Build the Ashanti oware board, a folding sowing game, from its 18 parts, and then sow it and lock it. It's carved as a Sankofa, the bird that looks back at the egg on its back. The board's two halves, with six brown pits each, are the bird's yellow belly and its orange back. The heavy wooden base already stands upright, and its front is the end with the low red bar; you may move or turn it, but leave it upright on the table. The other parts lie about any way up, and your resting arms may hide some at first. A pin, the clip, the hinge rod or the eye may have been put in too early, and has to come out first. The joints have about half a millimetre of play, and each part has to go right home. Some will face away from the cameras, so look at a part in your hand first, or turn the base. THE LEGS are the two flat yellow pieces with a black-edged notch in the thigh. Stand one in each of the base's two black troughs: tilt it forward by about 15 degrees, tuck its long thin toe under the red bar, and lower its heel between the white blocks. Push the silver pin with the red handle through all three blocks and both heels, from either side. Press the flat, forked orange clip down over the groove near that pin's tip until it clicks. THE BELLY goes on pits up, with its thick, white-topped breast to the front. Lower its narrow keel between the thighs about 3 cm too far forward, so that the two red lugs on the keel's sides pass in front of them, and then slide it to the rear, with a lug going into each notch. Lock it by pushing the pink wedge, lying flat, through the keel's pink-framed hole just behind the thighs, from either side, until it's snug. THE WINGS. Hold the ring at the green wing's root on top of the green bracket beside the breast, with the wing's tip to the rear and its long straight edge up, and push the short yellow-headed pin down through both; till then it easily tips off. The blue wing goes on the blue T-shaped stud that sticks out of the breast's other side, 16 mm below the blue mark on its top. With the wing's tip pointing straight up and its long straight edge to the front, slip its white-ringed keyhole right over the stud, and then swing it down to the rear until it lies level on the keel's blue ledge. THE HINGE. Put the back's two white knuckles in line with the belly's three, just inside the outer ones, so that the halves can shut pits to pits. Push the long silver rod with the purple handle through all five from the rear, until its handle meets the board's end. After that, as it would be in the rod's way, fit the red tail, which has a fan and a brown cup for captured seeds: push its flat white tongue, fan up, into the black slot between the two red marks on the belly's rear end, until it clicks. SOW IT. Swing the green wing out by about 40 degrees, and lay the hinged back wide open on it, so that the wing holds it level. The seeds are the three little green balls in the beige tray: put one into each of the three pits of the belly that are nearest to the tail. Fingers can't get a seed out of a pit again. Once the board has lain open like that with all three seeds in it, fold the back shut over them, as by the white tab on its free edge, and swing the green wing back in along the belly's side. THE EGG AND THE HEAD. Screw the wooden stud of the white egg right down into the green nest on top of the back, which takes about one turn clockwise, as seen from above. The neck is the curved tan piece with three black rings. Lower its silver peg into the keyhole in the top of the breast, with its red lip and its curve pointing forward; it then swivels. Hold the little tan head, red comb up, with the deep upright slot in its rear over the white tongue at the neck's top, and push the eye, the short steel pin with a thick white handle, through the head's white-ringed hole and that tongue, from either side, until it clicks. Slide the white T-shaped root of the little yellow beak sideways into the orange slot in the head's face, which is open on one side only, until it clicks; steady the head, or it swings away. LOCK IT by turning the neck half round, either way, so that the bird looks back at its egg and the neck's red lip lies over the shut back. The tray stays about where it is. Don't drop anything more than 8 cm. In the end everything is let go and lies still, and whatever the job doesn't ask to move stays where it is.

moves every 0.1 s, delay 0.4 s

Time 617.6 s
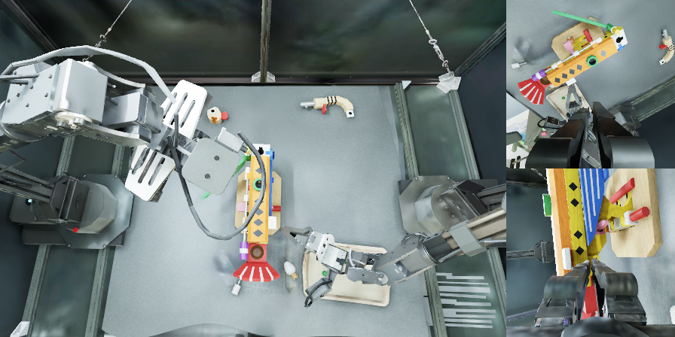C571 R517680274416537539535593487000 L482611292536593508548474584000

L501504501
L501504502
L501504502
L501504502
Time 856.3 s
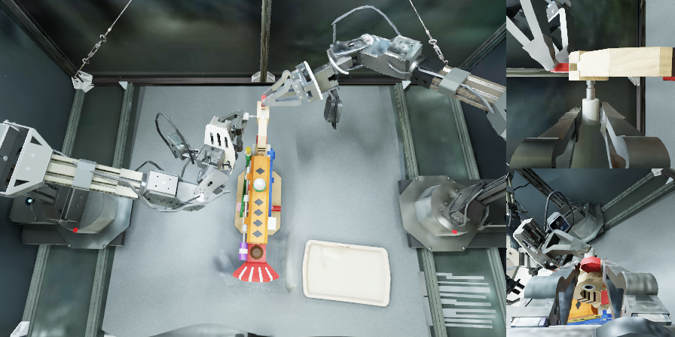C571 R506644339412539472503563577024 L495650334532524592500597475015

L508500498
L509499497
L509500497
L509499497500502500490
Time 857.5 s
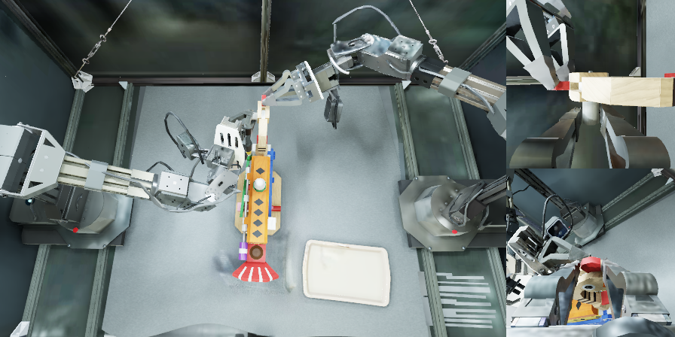C571 R506644339412539472503563577024 L500650334532524592499597475015

L503499497
L503499496
L503500496
L503499496
L503499497
L503499497
L502499498
L501500498
R499500500500500500514 L501500498500501500514
R499500499500500500511 L501500498500501500512
R499500499499500500508 L501500498500501500509
R501501502 L498498501
R501501503 L498498501
R501500503 L498499501
R503499506 L496497498
R504497509 L494497495500499500500
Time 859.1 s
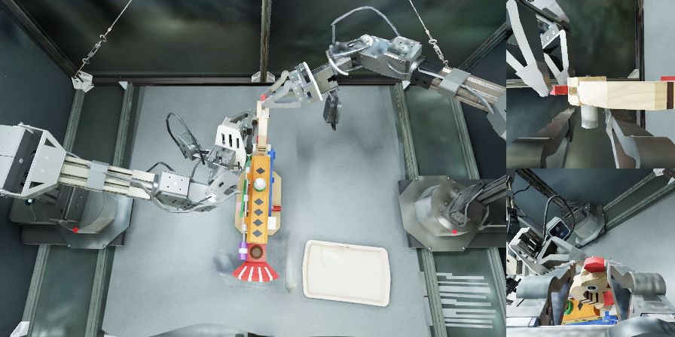C571 R505643338412538471502564577034 L501650334533524591498597475026

R509494510 L493496490
R512494512 L492495489
R514493513 L491494491
R513492512 L491495494
R513492511 L491497496
R512493510 L491497497
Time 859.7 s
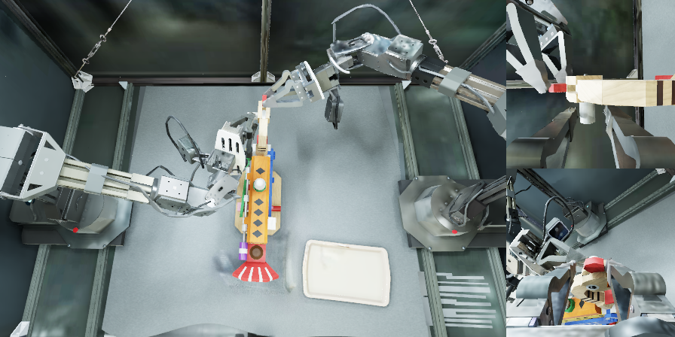C571 R507643338413538470502565576034 L500650330533524591498597475026

R513494511 L492497496
R512496510 L492497497
R511497509 L492498498
R508498509 L493498501
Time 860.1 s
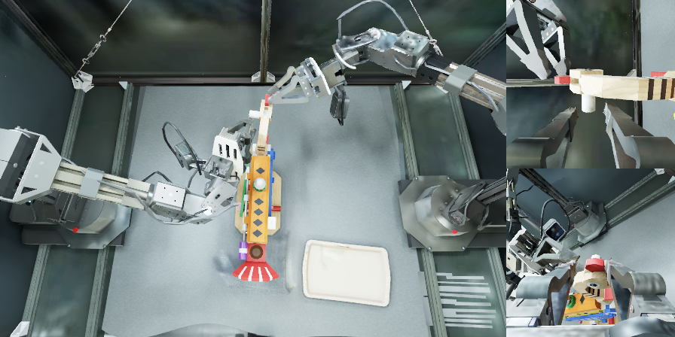C571 R509641340413538469501564577034 L499649327533524591498597475026

R506499508 L493500502
R506500509 L493499504
R506500509 L493499504
R506500509501503500500 L494500503
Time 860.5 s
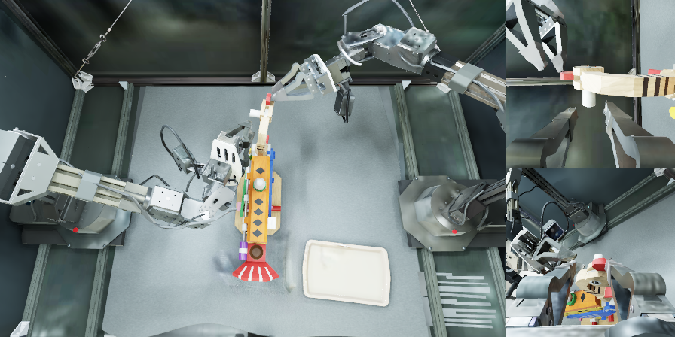C571 R511640340413538469501564577034 L499648325534524591498597475026

R505500507 L494500503
R503499504 L495500503
R501500502 L497499503
L498500502
hold
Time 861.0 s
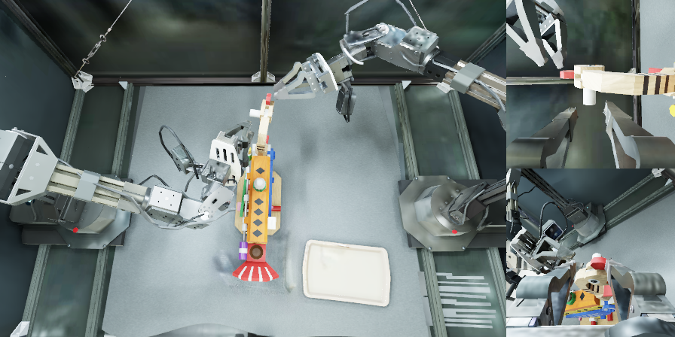C571 R512640342412538471503564577034 L498648325533524591498597475026

hold
hold
R501494500500499500510 L498497498499498498500
R503486501501498500510 L495491495498497496500
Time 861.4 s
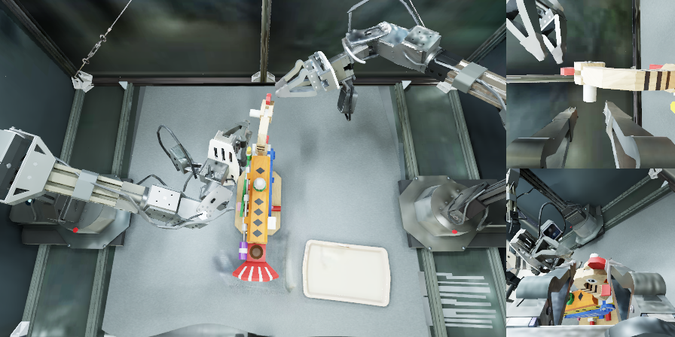C571 R513640342412538472503564577034 L497648326533524591498597475026

R503479499505495500506 L493488494495496492500
R503475498508493500500 L494486492493495489500
R501477493511490499500 L493485494491493485500
R499481491513488498500 L491486495490492484500
R497486487515486497500 L490487496489491482500
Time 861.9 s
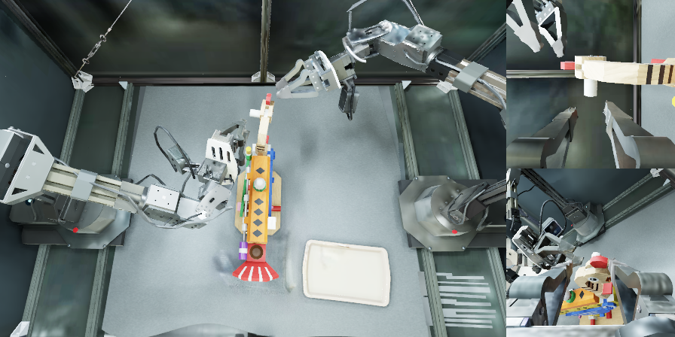C571 R513637341413539470501562578042 L495647326530525592501596473026

R495491484516484497500 L490488496488491482500
R494498485517483496500 L490489497488490482500
R494501486517483496500 L490489497488489482500
R495502487517484496500 L490491497488489482500
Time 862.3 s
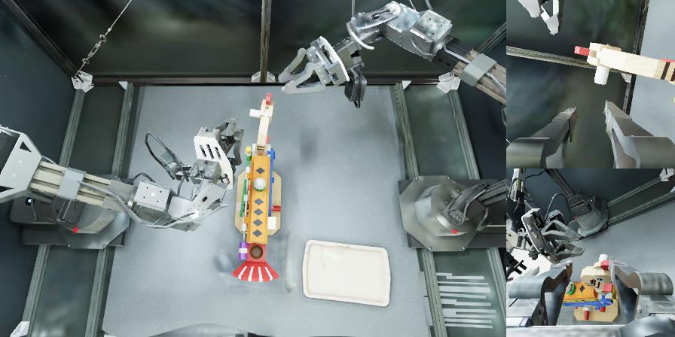C571 R514631339418546466492551586042 L491643325525530592521591464026

R495503489517484496500 L490492497488489482500
R495505489518484496500 L489492497488489482500
R495505490518483496500 L490493497488489482500
R494506490518483496500 L490493497488488482500
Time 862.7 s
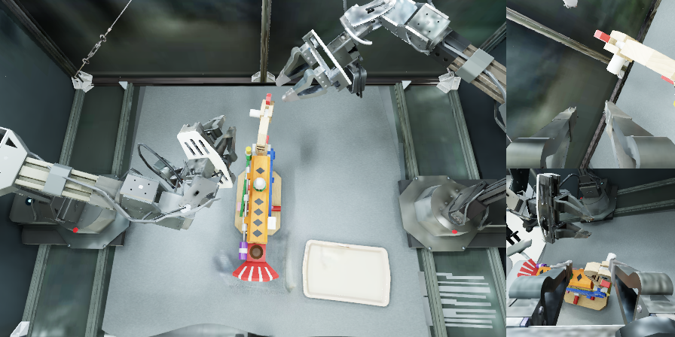C571 R513630334428557461477533592042 L486641325520538590544579457026

R494506492517484496500 L490493497488488482500
R495506492517484496500 L490494498488488482500
R495507493517484496500 L490494498488487482500
R495507493518483496500 L490495497488486482500
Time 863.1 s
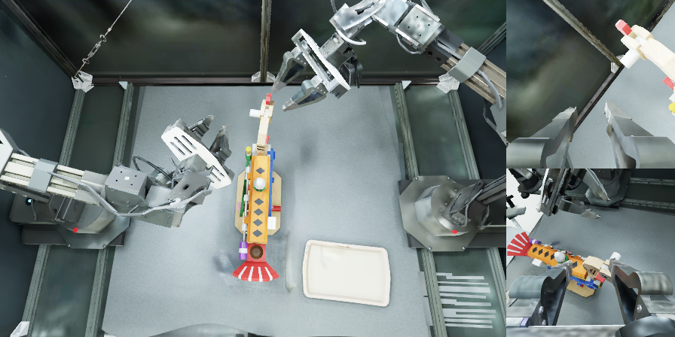C571 R513632330439569461461516591042 L481639324516547587564562455026

R494507493518483495500 L490496497488486483500
R494506494517483495500 L490496497488486483500
R494506495517483496500 L491495496488486483500
R494506496517484496500 L491495495488486483500
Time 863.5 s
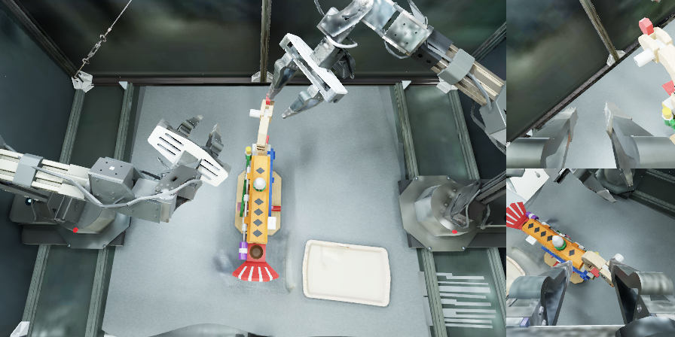C571 R512634328449579466445500583042 L476638323513555583581542460026

R494506496518484496500 L491496495488486483500
R494505497518483496500 L491496494488486484500
R493505497518483495500 L491496494488485484500
R493505498517484495500 L492497493488485484500
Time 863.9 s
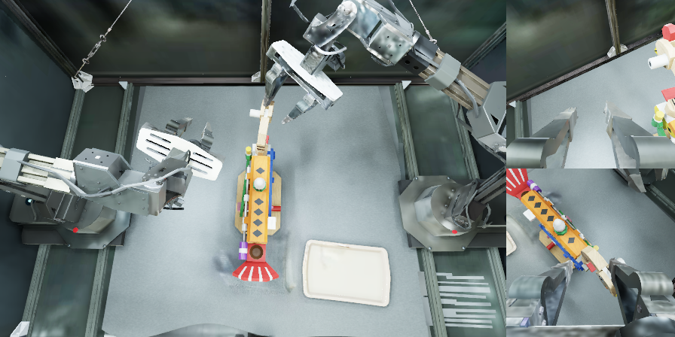C571 R511636326460588473429489570042 L471637322511563577593520470026

R493506497517484495500 L492497493488484484500
R493505497516484495500 L493497492488484485500
R493505498516485496500 L493496492488484485500
R493505499514487496500 L492496491488484485500
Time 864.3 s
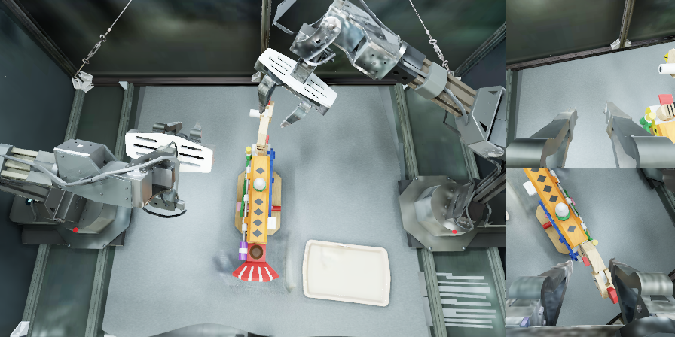C571 R509639324469594484416482551042 L467637320510571570599500486026

R493505499513488497500 L492496491488484485500
R494506499511490497500 L493496490487484485500
R495506500510491498500 L494496490487484486500
R495509500508493498500 L494495489487483486500
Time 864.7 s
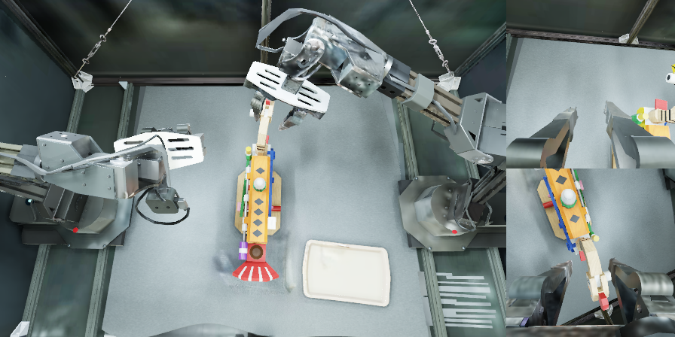C571 R508641323477597495408479532042 L462636318510578562598483506026

R496511501506495498500 L494495488487483487500
R498510500504497498500 L494495488487483487500
R498507500502498499500 L494496487487483487500
R498504500 L495496486487483488500
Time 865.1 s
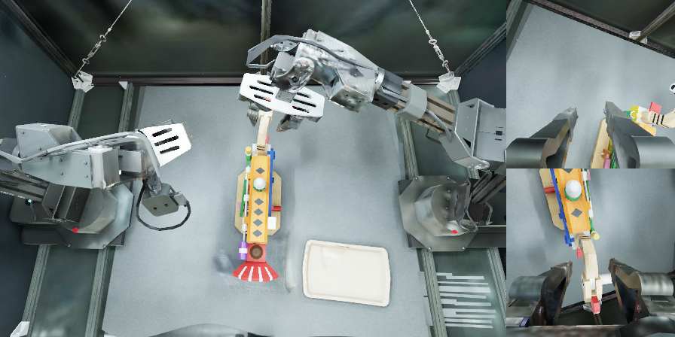C571 R507643322479598503404479520042 L458636314511584552591471528026

R499502501 L495496486486483488500
L495495486486482489500
R499502501 L495495486486482489500
R499502500 L495495485486482490500
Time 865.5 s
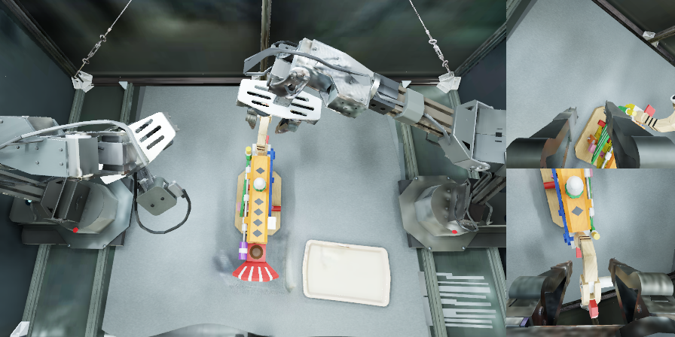C571 R506645322480598504404480518042 L454635310514589543579464550026

L496495485486482490500
L496494484486482490500
L496494484486483491500
L495494483485483491500
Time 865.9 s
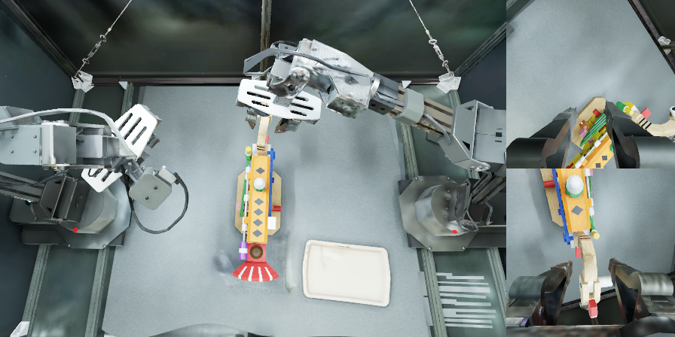C571 R506645322480598505404480518042 L450634306517593532562465570026

L496494483485482492500
L496495483485482493500
L496496482485483493500
L496498483485484494500
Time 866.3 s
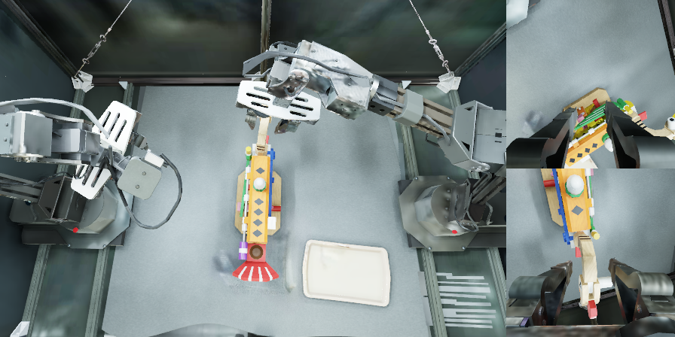C571 R506645322480598505404480517042 L446632301521595521542471586026

L497500484486485495500
L500501489490490498500
L501503490492492499500
L502504491492492499500
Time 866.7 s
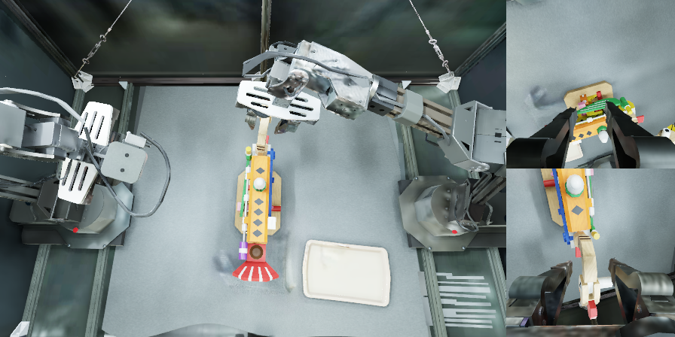C571 R506645322480598505404480517042 L443630296527596510521484597026

L502505491493492499500
L503506493494494499500
L504508494495495499500
L504509494496496500500
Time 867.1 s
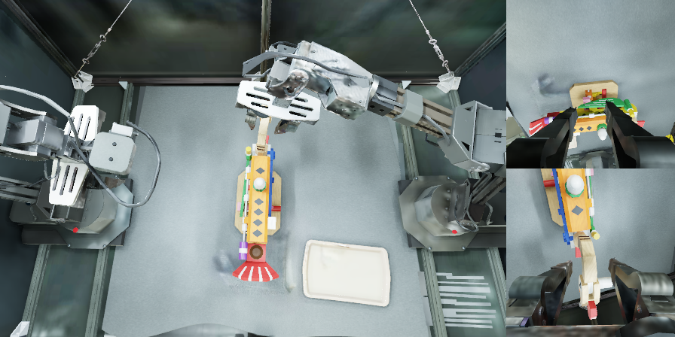C571 R506645322480598505404480517042 L441630292529596504510493599026

L505509495496496500500
L505507495497497500500
L506504497497498500500
L506502497
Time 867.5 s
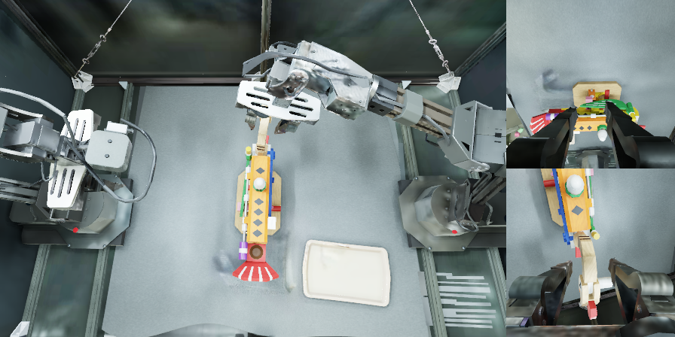C571 R506645322480598505404480517042 L440632291531595501504498600026

L507502497
L506503498
L507502498
L505502498
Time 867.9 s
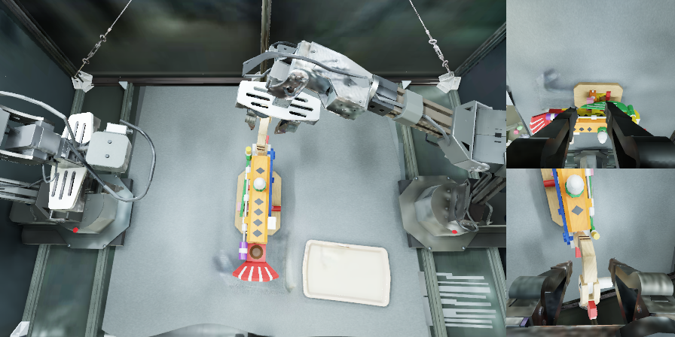C571 R506645322480598505404480517042 L439633290531595499502500600026

L503501499
L502501500
hold
hold
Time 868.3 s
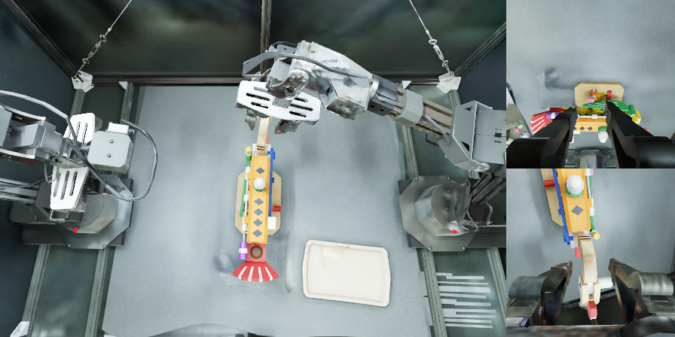C571 R506645322480598505404480517042 L440634290531595499502501600026

hold
hold
R500500501500498500500
R499501500500496500500
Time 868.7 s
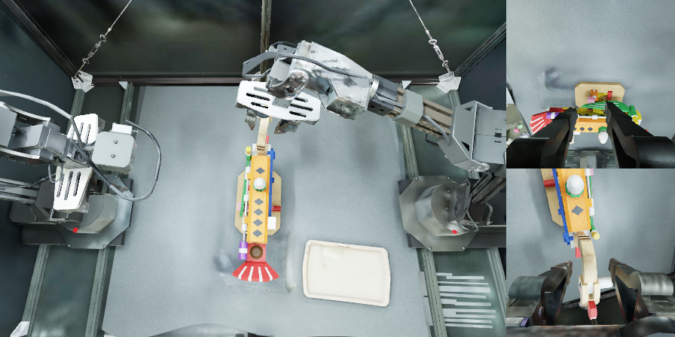C571 R506645322480598505404480517042 L441634290531595498502501600026

R499502500500496499500
R499504501500496498500
R500506501499498496500
R499506501499499496500
R499507502499500495500
R498506501499500495500
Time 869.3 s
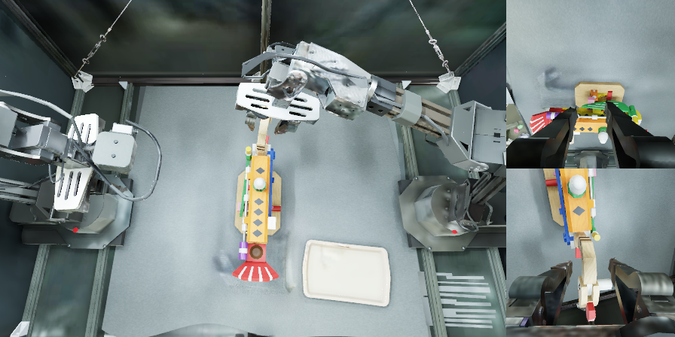C571 R506647322482598504402482513042 L441634290531595498502501600026

R499505502499500495500
R498505501499500496500
R498504500499500496500
R498504500499500496500
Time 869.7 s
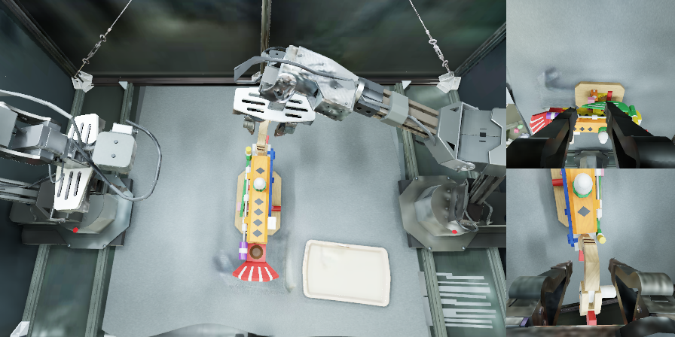C571 R506650322489599503401489512042 L441634290531595498502501600026

R499504501499500496500
R499504500499500496500
R499502500500500497500
R499501500500500498500
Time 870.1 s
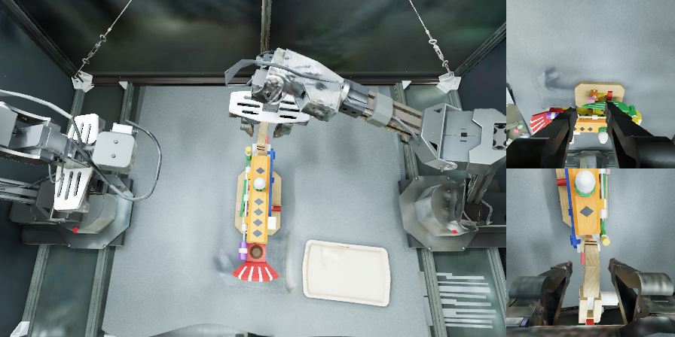C571 R506653322495600501401495512042 L441634290531595498502501600026

hold
R499498499
R499495500
R499496500
